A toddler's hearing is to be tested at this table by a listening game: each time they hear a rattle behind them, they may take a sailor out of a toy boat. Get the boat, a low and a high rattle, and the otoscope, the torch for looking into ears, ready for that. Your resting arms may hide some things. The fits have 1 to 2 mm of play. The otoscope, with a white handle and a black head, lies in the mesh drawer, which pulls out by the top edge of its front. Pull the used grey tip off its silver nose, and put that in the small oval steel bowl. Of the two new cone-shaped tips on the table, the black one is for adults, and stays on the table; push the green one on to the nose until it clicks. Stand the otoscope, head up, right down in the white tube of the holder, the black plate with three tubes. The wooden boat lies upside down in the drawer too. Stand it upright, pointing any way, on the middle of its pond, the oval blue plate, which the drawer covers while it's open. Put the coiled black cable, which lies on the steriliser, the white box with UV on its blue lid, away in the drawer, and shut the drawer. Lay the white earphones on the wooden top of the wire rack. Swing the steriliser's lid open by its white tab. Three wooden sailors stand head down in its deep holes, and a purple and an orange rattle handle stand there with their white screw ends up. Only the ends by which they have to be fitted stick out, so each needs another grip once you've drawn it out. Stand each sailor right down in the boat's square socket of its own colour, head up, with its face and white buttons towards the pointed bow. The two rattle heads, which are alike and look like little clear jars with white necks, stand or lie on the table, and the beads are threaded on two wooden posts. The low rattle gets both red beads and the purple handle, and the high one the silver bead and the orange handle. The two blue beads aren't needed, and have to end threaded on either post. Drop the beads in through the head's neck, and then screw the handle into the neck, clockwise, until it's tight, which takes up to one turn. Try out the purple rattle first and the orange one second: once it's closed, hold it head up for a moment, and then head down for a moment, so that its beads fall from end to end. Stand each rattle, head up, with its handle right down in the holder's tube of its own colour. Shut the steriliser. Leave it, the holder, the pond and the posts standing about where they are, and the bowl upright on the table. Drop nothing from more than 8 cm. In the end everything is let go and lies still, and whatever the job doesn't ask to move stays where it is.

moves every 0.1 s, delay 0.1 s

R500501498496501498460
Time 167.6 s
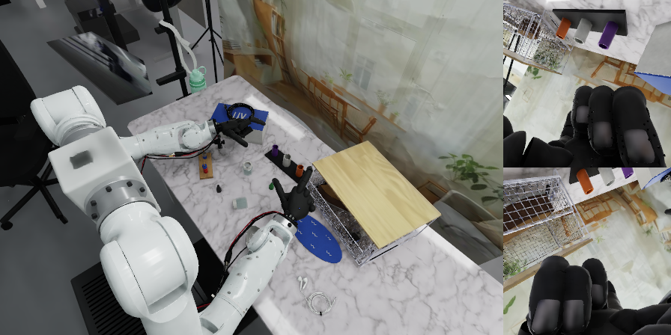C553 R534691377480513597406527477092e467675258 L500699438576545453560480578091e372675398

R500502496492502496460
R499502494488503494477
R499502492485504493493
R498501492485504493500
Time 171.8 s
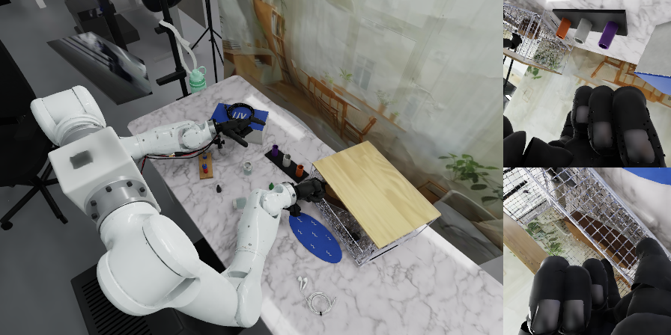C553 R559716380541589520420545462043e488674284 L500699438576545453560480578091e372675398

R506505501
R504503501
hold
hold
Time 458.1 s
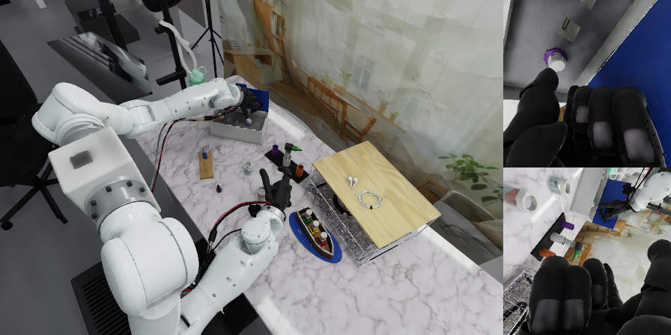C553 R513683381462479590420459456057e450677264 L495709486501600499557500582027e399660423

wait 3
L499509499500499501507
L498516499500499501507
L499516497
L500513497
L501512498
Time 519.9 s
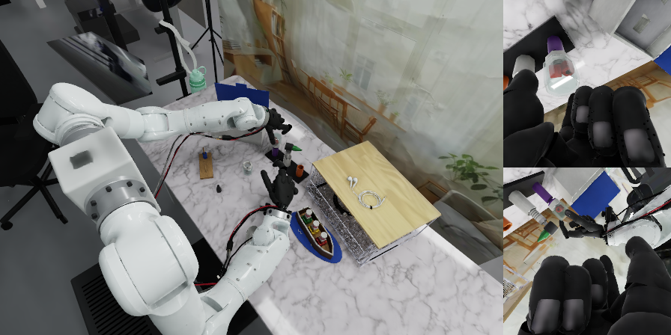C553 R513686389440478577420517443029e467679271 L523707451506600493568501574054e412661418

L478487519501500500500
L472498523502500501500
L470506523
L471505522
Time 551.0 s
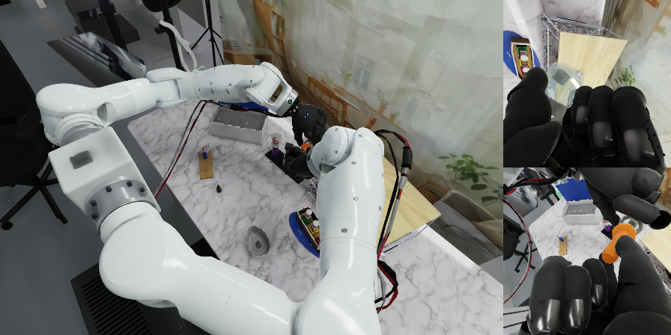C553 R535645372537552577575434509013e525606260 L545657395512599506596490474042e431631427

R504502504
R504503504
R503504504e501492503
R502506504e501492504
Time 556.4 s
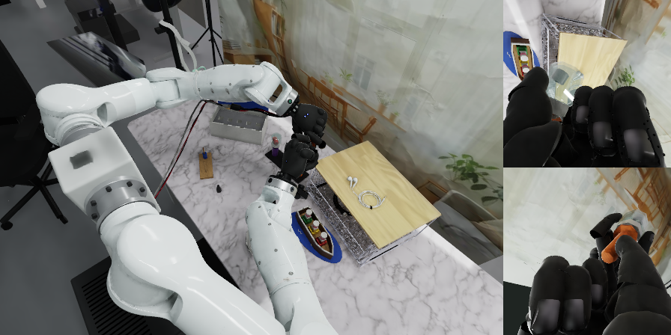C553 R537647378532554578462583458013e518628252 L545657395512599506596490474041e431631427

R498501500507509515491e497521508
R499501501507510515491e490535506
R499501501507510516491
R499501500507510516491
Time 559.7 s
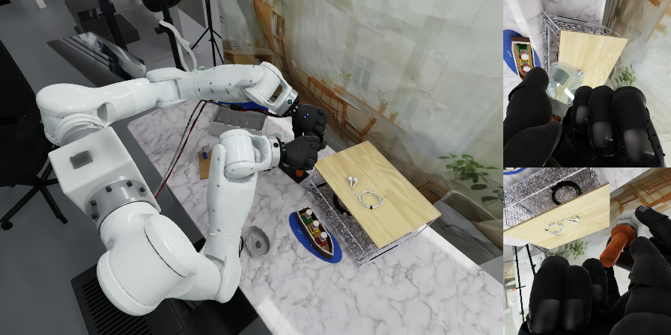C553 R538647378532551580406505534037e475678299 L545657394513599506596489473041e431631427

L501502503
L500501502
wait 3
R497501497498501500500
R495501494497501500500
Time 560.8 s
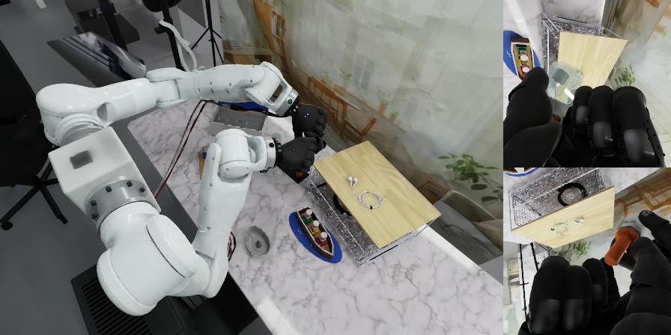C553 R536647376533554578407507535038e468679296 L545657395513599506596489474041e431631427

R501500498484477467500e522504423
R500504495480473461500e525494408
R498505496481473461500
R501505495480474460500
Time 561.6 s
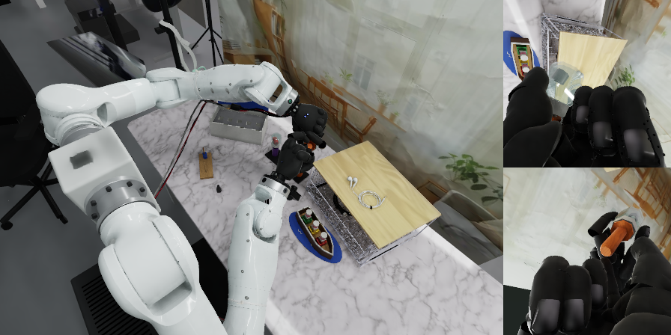C553 R534647376532553578476585452038e492658248 L545657395513599506596489474041e431631427

R507502497481474461500
R508499497482474460500
R508499498482474460500
R508499498482474460500
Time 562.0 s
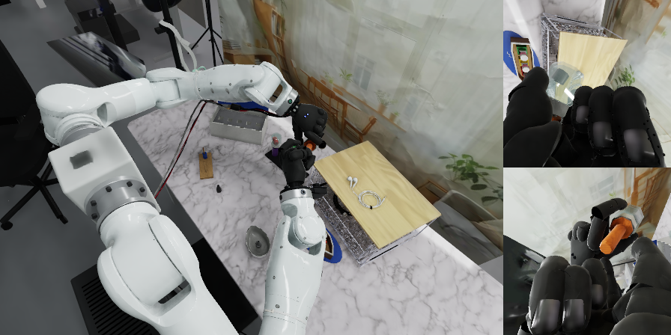C553 R534648376532554578547562437038e504643244 L545657395513599506596489474041e431631427

R508497499483474461500
R507495500483474461500
R507493502483474461500
R506494505491486478500
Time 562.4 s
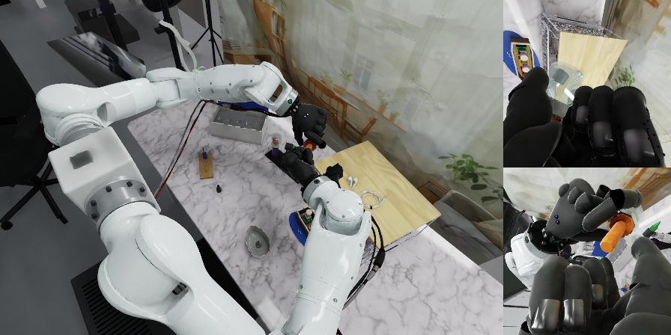C553 R535649375532555577591505458038e513638251 L545657395513599506596489474041e431631427

R506495508499497495500
R503503504
R502501502
hold
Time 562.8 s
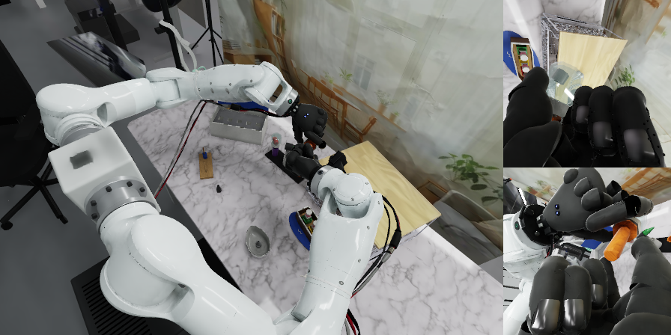C553 R536648377533555577592501460038e517637256 L545657395513599506596489474041e431631427

hold
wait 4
R501499500500500500460
R501498501500500500460
R500498501500501500492
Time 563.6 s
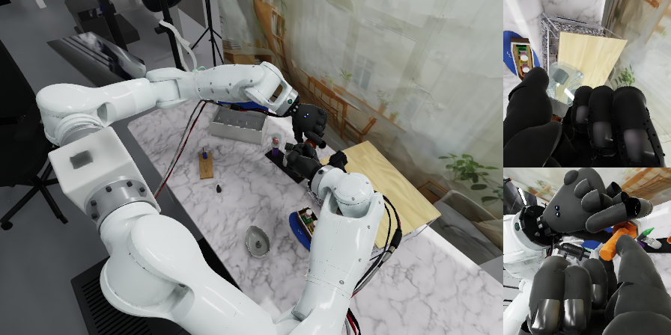C553 R537648377533555577592501460011e517637256 L545657395513599506596489474041e431631427

R500498501500500500493
R500499500501500499493
R500499500501500499493
hold
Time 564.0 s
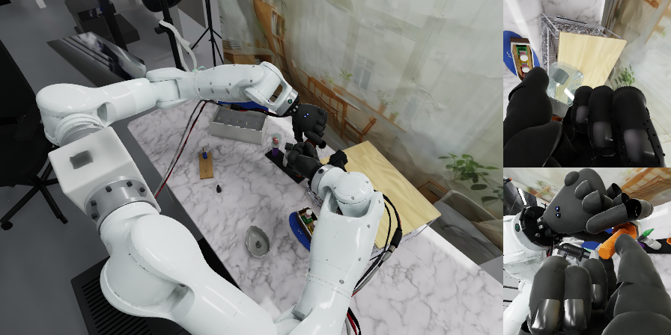C553 R537648377533554577592501460011e517637256 L545657395513599506596489474041e431631427

hold
hold
R500499500500500500521
R500499500500500500521
R500499500500500500512
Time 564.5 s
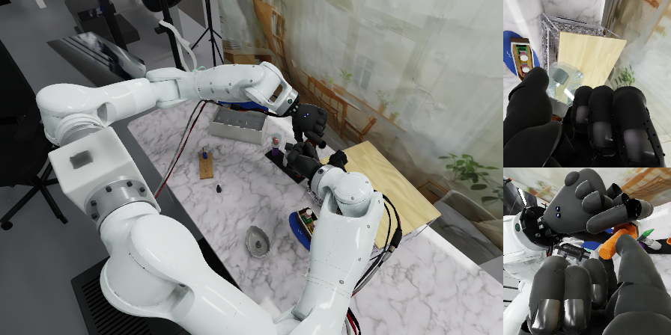C553 R537648377533554577592501460023e517637256 L545657395513599506596489474041e431631427

hold
hold
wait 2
R502499500
R504498500
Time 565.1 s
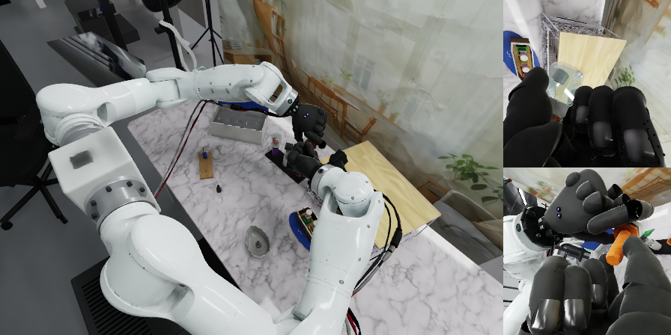C553 R537647377533554577592500460025e517637256 L545657395513599506596489474041e431631427

R503499500
hold
hold
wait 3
R500501500500500500473
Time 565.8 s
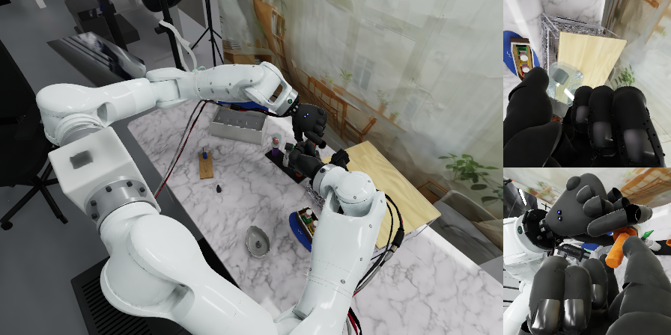C553 R538647377533554577592500460025e517637256 L545657395513599506596489474041e431631427

R499501500500500500473
R499500500500500500491
R499500500500500500491
R499500500500500500491
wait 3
R500500500501502503491
R500500500503504506491
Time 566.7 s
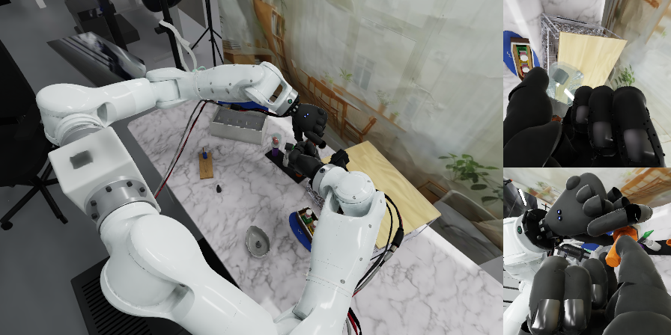C553 R538647377533554577591502459014e517637255 L545657395513599506596489474041e431631427

R499500501505507509491
R499499501506509512491
R500500500506509513491
R500501499506509513491
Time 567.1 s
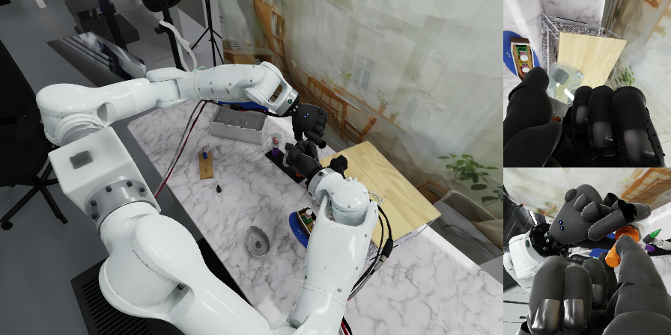C553 R537647378533554577584521449014e514639252 L545657395513599506596489474041e431631427

R500501499506509513491
R500501499505509513491
R500501499506509513491
R500501499506510513491
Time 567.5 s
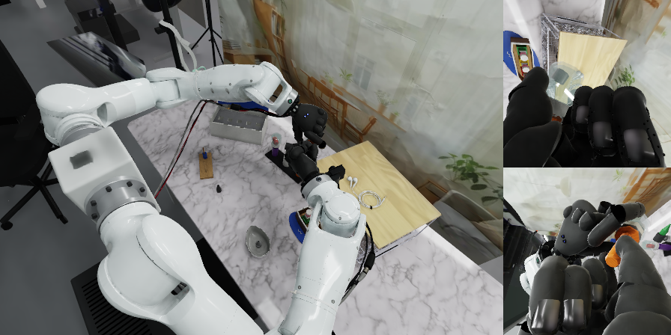C553 R537647378533554577570541441014e510641249 L545657395513599506596489474041e431631427

R500501499506510513491
R500501499506509513491
R501501499506509513491
R500501500506509513491
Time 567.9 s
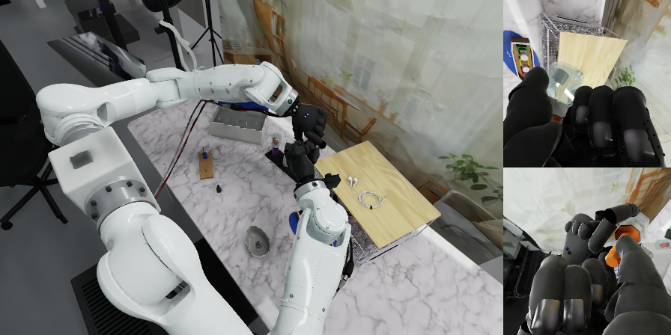C553 R538647378533554577551558437014e506644246 L545657395513599506596489474041e431631427

R500501500506509513491
R500501500506510513491
R500501500506510513491
R500501500506509513491
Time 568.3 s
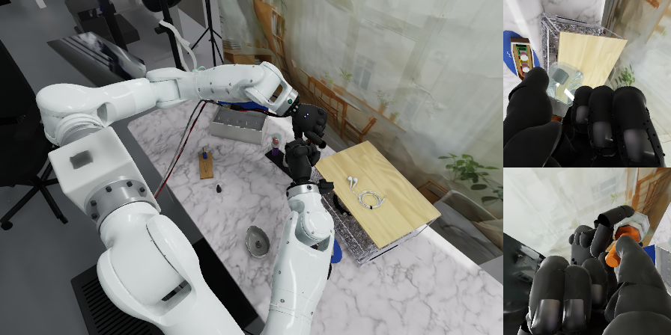C553 R538647378534554577532570437014e503647245 L545657395513599506596489474041e431631427

R500501499506509513491
R500501499506510513491
R500501500506510513491
R500501500507509514491
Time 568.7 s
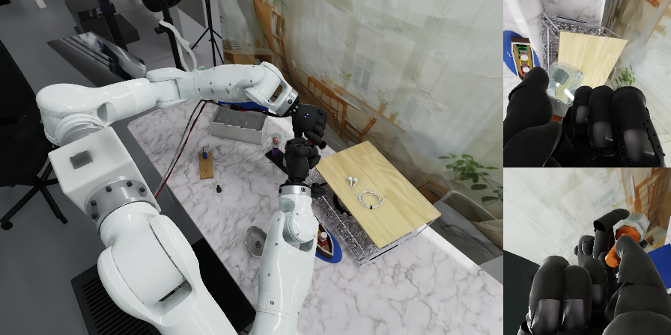C553 R538647378534554577506580441013e498652245 L545657395513599506596489474041e431631427

R500501500507509514491
R500501500506510513491
R500501500506510513491
R500501500506509514491
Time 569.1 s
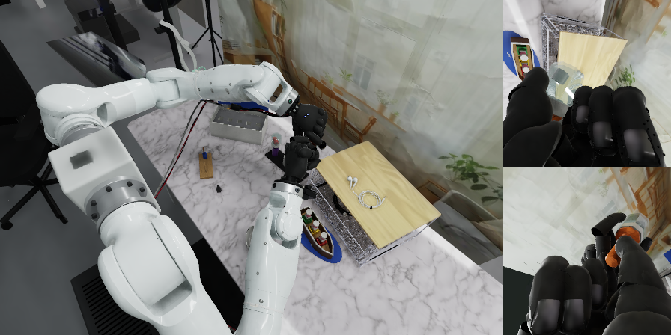C553 R538647378534554577481584449013e493659248 L545657395513599506596489474041e431631427

R500501500507509514491
R499501500507509513491
R499501501506509513491
R499500501506509514491
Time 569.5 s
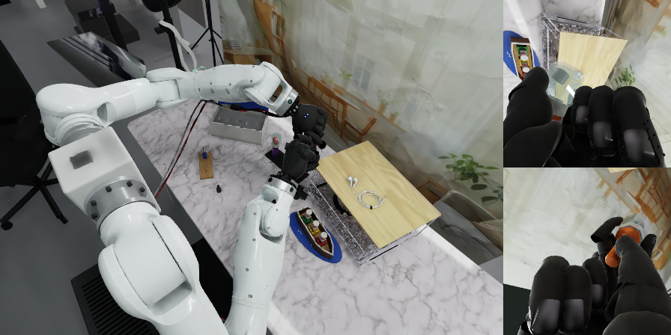C553 R538647378534554577461583459013e488664252 L545657395513599506596489474041e431631427

R499500501506510514491
R499500501507510513491
R499500501507509513491
R500499501506509513491
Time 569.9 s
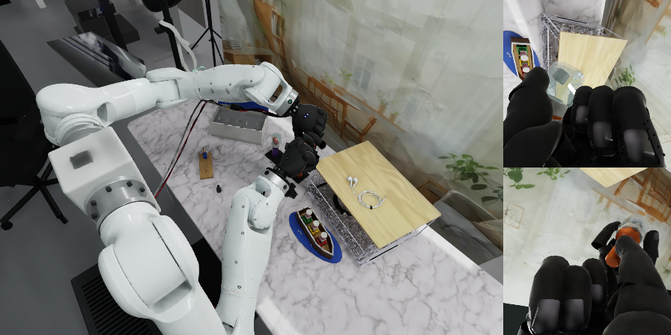C553 R538648377534554577437574475013e482671260 L545657395512599506596490474041e431631427

R500499501506509513491
R500498502507509513491
R500498502507509513492e485512528
R500498502507509513492
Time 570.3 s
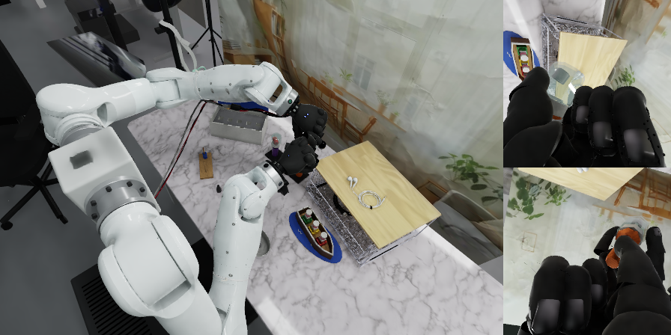C553 R538648377533555577421561490012e477676269 L545657395512599506596490474040e431631427

R500498501507510513493
R500497501507510513494
R499497502507509513494
R500500500500500500495
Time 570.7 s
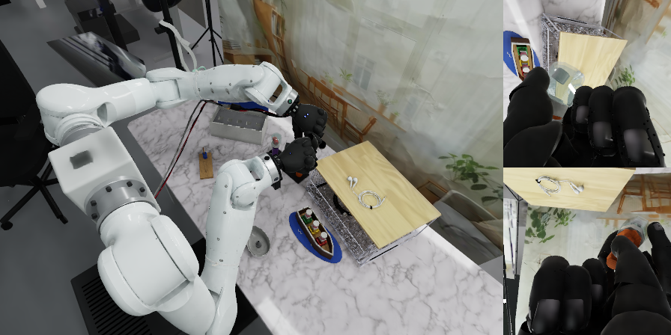C553 R538649377533555577412546505009e472679278 L545657395512599506596490474040e431631427

R500500500500500500495
R500502499500502503500
hold
hold
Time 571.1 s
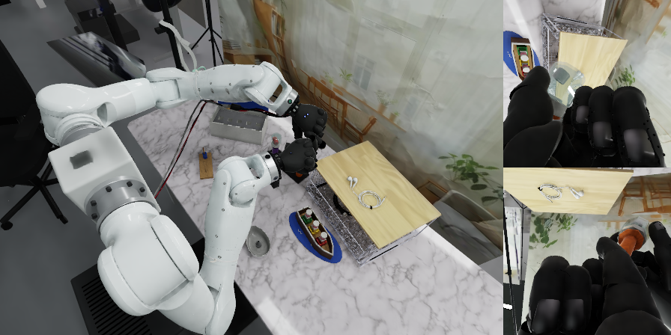C553 R538649377533555576410544507000e472679281 L545657395512599506596490474039e431631427

hold
hold
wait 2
R500500500500500500532
R500500500500500500532
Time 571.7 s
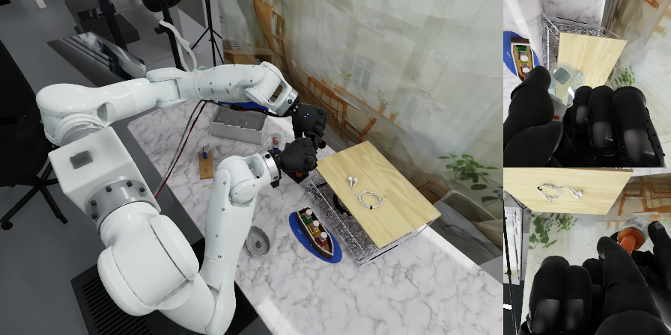C553 R538649377533555576411544507010e472679281 L545657395512599506596490474039e431631427

R500500500500500500518
hold
hold
hold
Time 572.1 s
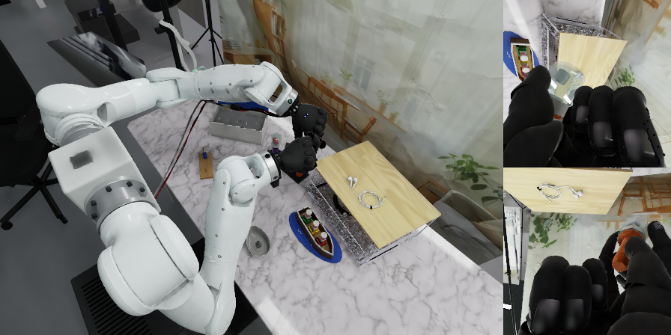C553 R538649377533555576411544507028e472679281 L545657395512599506596490474039e431631427

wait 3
R499498501499498497500
R498496503498496494500
R498497504497495493500
R497497504496494493500
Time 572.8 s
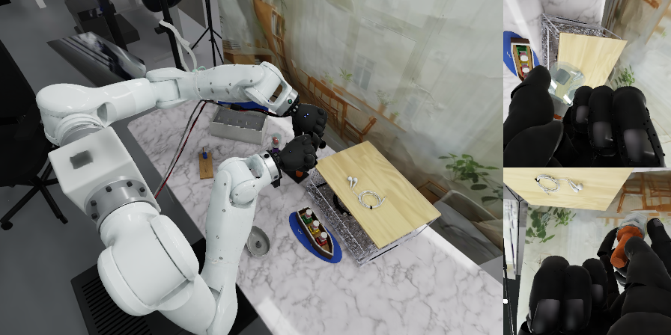C553 R538647378534554577414550502028e473679279 L545657395512599506596490474039e431631427

R498499502497497496500
hold
hold
hold
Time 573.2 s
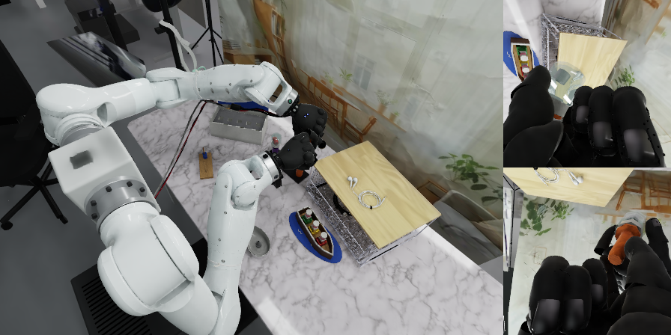C553 R538647379534555576416554499028e474678277 L545657395512599506596490474039e431631427

hold
R498500501500502498469
R497500501500504497469
R499500500500503498489
R499501500500501500489
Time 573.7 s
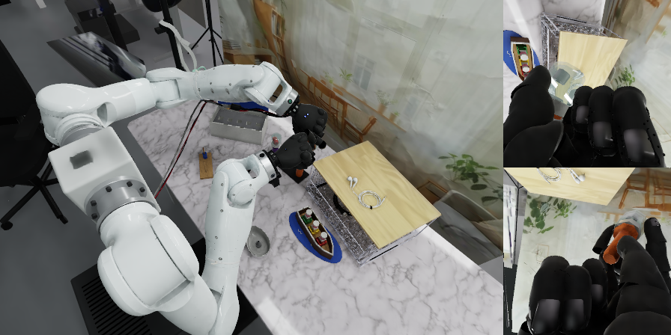C553 R537646379538554575417556501015e474679278 L545657395513599506596489474039e431631427

R500501500500500500489
hold
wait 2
R500500499501501502490
R500500499502503503490
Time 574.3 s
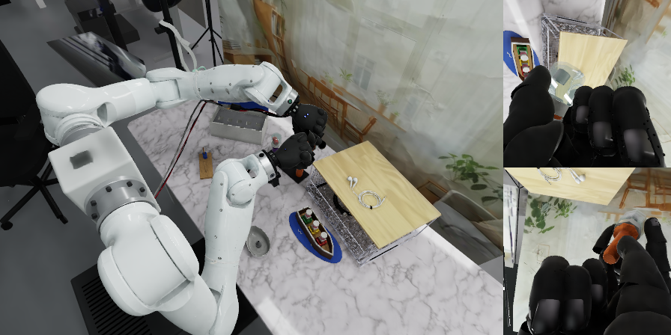C553 R537647379538554575417555502015e473679279 L545657395512599506596490474039e431631427

R501500499503504506490
R500500500500500500490
R500500500500500500490
hold
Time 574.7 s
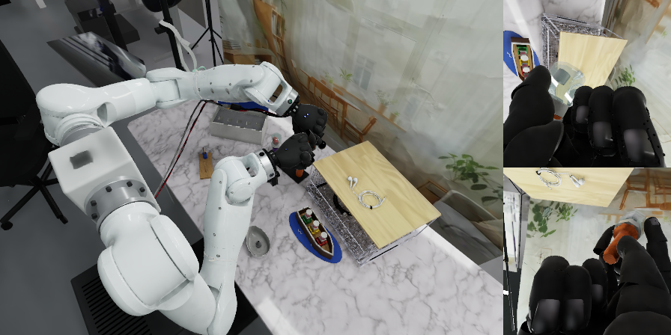C553 R537647379538554575415553504015e472679280 L545657395512599506596490474039e431631427

hold
hold
hold
hold
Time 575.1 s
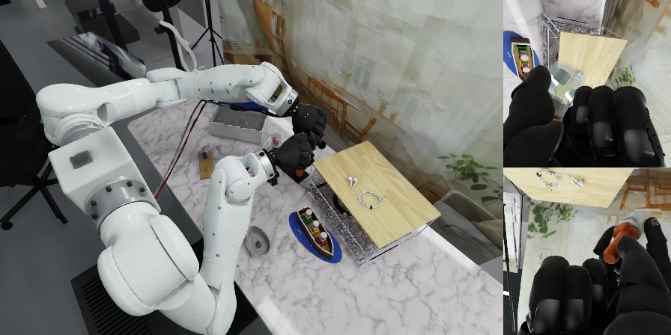C553 R537647379538554575415552505015e472679281 L545657395512599506596490474039e431631427

hold
L500500500500500500528
L500500500500500500528
L500500500500500500519
hold
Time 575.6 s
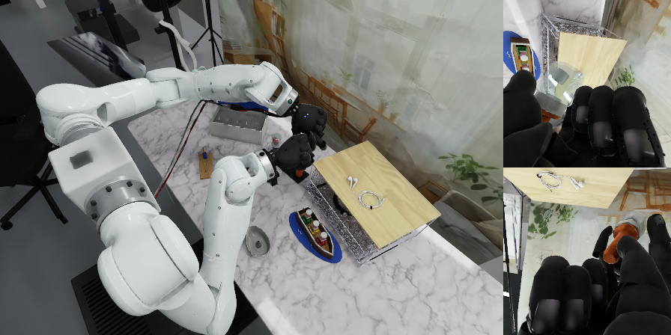C553 R537647379537554575415552505015e472679281 L545657395512599506596490474058e431631427

hold
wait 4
L501490507500499500500
L502479515
R500499500503498502490 L497482527499494499500
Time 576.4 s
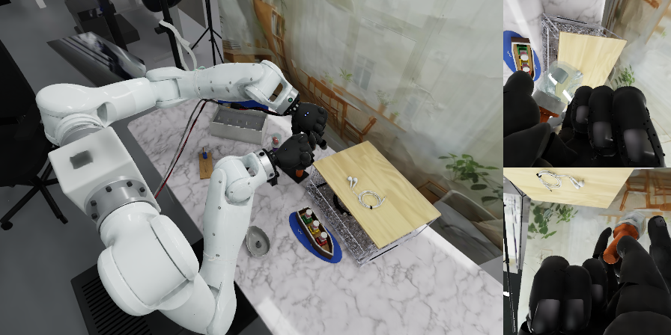C553 R537647379537554575415552505015e472679281 L545655396512599506596490474059e431630428

R500499499506497504490 L491491535497489500500
R501499497505498503490 L489499532497489501500
R501499497506497504490 L489500531497489500500
R500499498509495506490 L487501532497489500500
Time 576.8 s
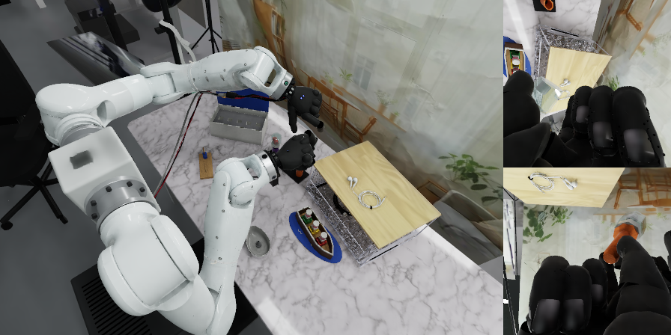C553 R536646379530549582411546505015e471679279 L541651410512599503599488489059e426629432

R501499496510495506490 L486502535497488501500
R502500496505498503490 L491501521498492501500
R502500497505498503490 L491501521498493500500
R500499499508495506490 L489501527497490500500
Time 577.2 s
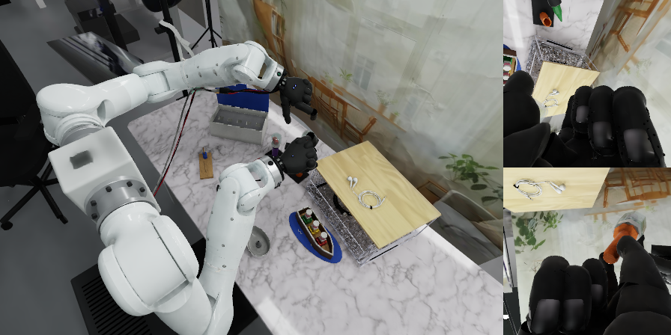C553 R537646379523542588409540504015e470679276 L537651419511599502599489502059e420630434

R500499497509495507490 L486502537497487501500
R501499496506497503490 L491501521498493501500
R501499497506497503490 L491501521498493500500
R500499498508496506490 L489501528497489500500
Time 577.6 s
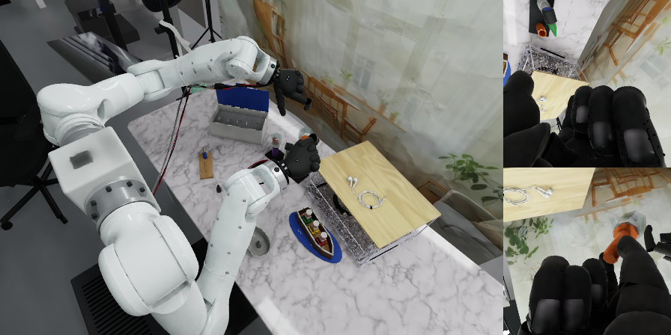C553 R536645379514534593406533502015e467679274 L533651430511599500598489515059e415631436

R501499497509495507490 L486502536497487501500
R501500498505497504490 L491501521498493501500
R502500497505498503490 L491501522498493500500e493505501
R500499499509495505490 L489501529497489500500e491506501
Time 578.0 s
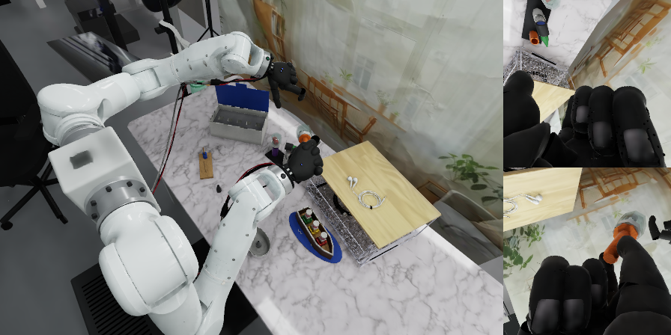C553 R536644378505523597403525499015e463680274 L528651441511599497595490530059e411631438

R501501497510495507490 L486502536496487501500
R502502497505498504490 L491502521497493501500
R501501497505498504490 L491501522498492500500
R499499499508495506490 L488502529497489500500
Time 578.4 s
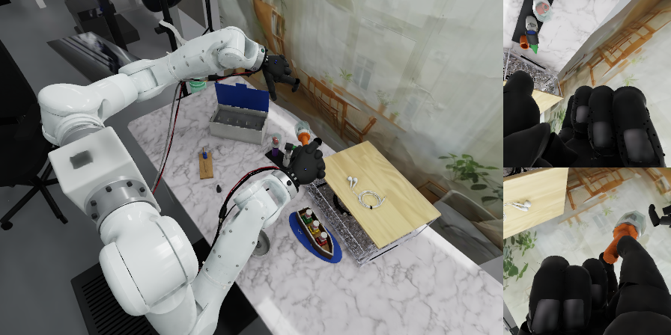C553 R536643378498512599402518496015e460680274 L524651452512599495590491543059e408632438

R501500498509495507490 L485502536497487501500
R502501498505497504490 L491502522498492501500
R501502498505497504490 L491501521498493501500
R500500499509495506490 L488501529497490500500
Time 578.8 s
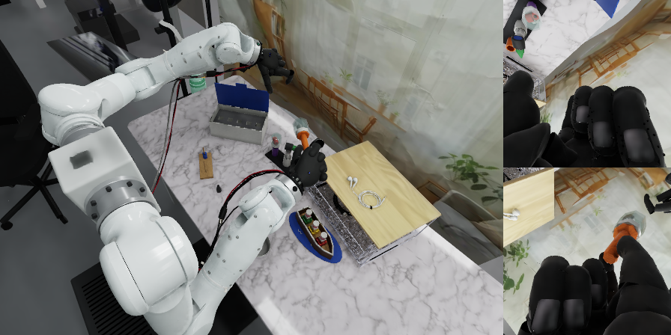C553 R536643378491502600401511490015e458680275 L519651462512599493584494554059e405632439

R501501498510495506490 L485501537496487500500
R502502497505498504490 L490501522497492500500
R501502498505498504490 L489504520498493500500
R499499499508495506490 L485506526497491500500
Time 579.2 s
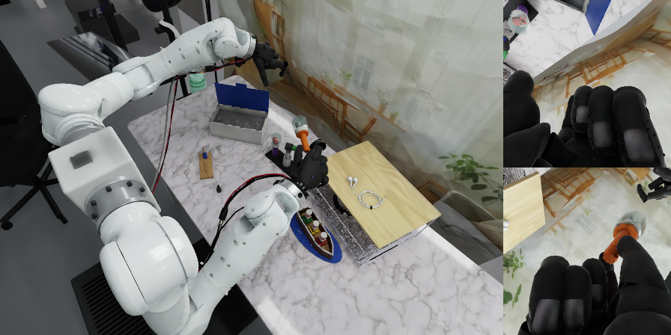C553 R536643377486491599401506487015e455680276 L515651472514599491576496565059e404631440

R501500498509494507490 L481508534496489500500
R501501498505497504490 L488505522497493500500
R501501499506497504490 L486508519497493500500
R499499500509495505490 L482512522496492499500
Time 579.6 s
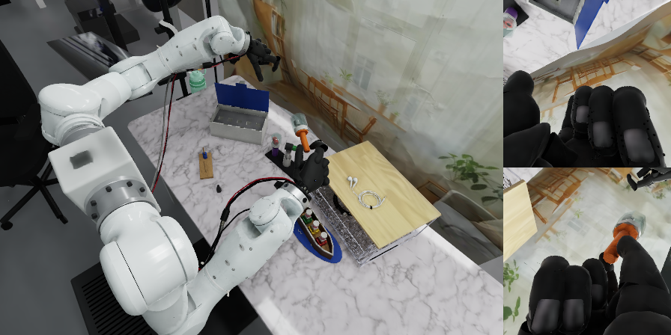C553 R536642377480478595402499479015e454680278 L509654482516598488567499574059e400631440

R501501498509495506490 L477515529496490499500
R501501499505497504490 L484510519498494499500
R501500499505497504490 L484512515498495499500
R500498499509495506490 L480516518497494498500e486509498
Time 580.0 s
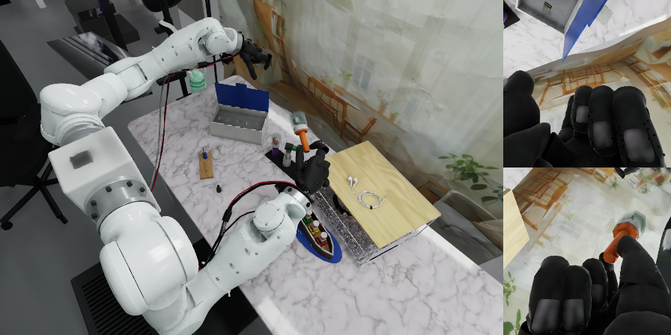C553 R536642377477467591404494473015e453680280 L502658490519597485560500580059e395633440

R501499499510495506490 L474520522496493498500
R501500499506497504490 L482514514497495499500
R500499499506497504490 L482515513497496499500
R500497499509495505490 L479518515497495498500
